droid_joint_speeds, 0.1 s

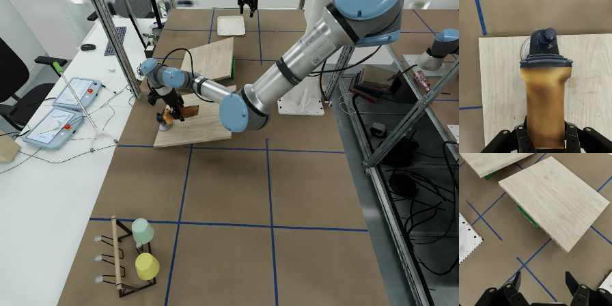R joints 53 -103 142 -87 127 9, 320 -423 294, 5 17 -98, 69 -72 -9, 83. L joints -57 -142 -59 -81 -137 -29, 650 269 113, -30 0 -95, -6 -100 2, 55. Camera 374 1121 1000, 3 -57 -82, -100 -3 -1

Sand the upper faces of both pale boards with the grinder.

[0.00, 0.00, 0.00, 0.00, 0.00, 0.00, 0.06, -0.05, 0.06, -0.03, 0.04, -0.01, 0.09, 0.83]
